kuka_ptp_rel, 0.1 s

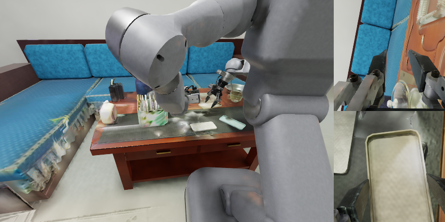R joints -14 74 -41 79 -7 -26 -67, 370 135 85, -20 44 -88, 91 42 0, 73. L joints 131 -50 -41 -118 50 -11 -32, 283 303 231, 95 -25 -16, -22 -22 -95, 28. Camera -485 389 550, 85 5 -53, 6 -100 0

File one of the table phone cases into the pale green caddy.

R: PTP_REL {A1 0.23, A2 -0.03, A3 -0.09, A4 0.09, A5 -0.03, A6 -0.19, A7 -0.33}
R: GRIP(59.6)
L: GRIP(27.0)
